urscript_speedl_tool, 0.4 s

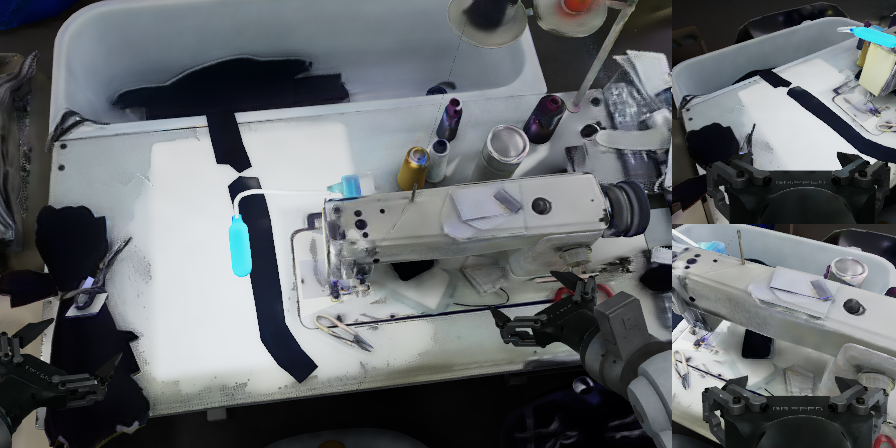R 259 903 243, -31 74 60, 88 -1 47, 102. L -323 854 168, 29 69 67, 90 3 -43, 102. Camera 1075, 0 94 35, 100 0 0

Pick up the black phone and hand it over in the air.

speedl(in_tool([-0.033, -0.051, 0.076, 0.05, -0.11, -0.04]), a=5) # right
rq_move(0) # right
speedl(in_tool([-0.009, 0.038, 0.027, -0.23, -0.14, 0.25]), a=5) # left
rq_move(0) # left
